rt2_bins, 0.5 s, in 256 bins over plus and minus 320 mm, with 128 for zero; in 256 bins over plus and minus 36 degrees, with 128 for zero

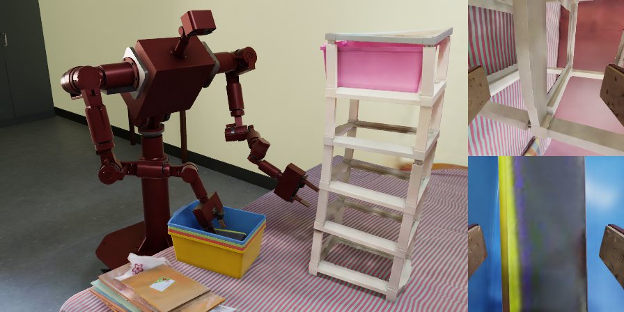R 323 -18 115, 33 24 -91, 44 -89 -8, 74. L 552 273 256, 88 28 -39, 37 12 92, 74. Camera 1510 -999 1000, -70 63 -34, 67 75 0

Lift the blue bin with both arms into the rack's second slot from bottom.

0 126 124 138 124 135 126 0 128 128 128 127 128 129 0
